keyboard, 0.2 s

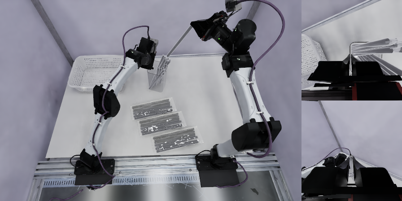R 158 430 617, -62 -21 76, 72 23 65, 8. L -35 768 709, 23 72 65, 94 1 -34, 2. Camera 937, -3 85 52, 100 4 0

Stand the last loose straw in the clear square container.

R> a37 f11 w21 i1 q1 l1 x8 L> f3 x2
